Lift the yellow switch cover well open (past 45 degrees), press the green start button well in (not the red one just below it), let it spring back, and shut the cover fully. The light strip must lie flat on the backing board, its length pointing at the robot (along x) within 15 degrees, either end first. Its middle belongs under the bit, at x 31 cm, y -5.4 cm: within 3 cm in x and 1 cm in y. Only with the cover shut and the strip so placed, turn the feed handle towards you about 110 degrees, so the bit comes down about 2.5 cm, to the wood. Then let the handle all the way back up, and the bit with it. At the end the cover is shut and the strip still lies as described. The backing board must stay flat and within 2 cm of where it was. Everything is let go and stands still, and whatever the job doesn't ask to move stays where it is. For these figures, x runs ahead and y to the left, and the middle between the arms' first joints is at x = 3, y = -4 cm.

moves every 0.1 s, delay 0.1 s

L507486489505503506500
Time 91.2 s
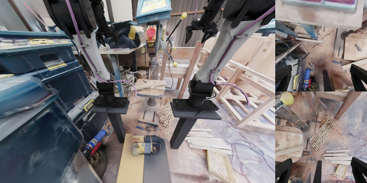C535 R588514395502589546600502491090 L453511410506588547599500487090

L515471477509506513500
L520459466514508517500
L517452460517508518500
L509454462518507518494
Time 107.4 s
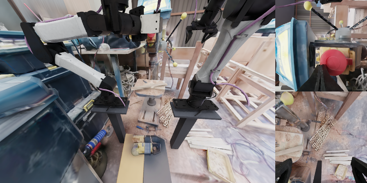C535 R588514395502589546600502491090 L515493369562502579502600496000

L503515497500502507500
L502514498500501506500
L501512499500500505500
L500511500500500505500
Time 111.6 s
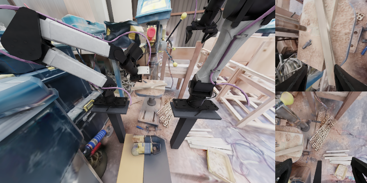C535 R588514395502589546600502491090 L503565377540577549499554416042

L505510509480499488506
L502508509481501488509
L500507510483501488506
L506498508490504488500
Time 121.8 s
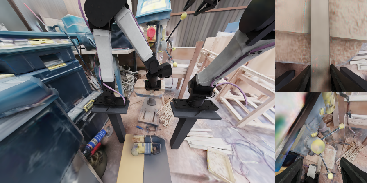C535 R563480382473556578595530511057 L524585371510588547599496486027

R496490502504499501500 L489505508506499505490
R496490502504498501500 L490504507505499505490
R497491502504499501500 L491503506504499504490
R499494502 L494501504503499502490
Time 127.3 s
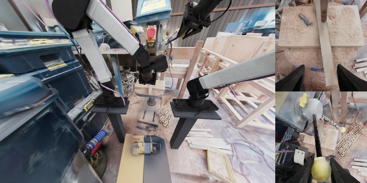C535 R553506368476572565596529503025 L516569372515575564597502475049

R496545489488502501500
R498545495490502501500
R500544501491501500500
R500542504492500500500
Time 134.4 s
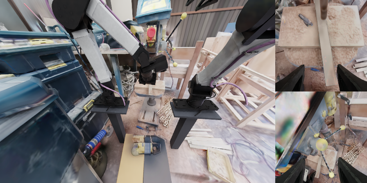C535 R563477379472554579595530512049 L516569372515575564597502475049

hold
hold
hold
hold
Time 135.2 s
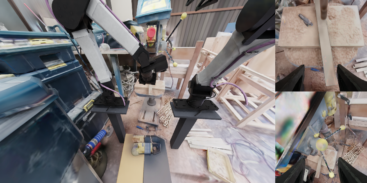C535 R563477379472554579594530512049 L516569372515575564597502475049

hold
hold
hold
hold
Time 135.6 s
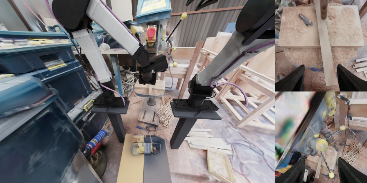C535 R563476379472554580594531512049 L516569372515575564597502475049

done
